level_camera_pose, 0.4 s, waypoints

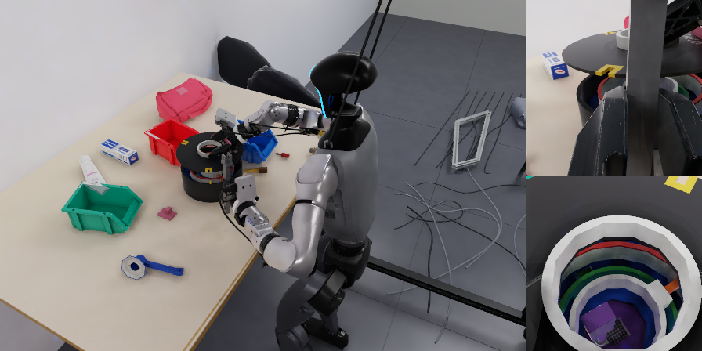R -149 745 1031, -87 49 -5, -6 0 100, 72. L -92 744 877, -48 -12 87, 86 12 49, 14. Camera 881, 0 64 77, 100 0 0
R463686508413549495494500600072 L477686469452488587586512549014

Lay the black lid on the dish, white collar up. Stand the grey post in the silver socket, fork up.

R463691508414551495494500600031 L477686469452488587586512549000
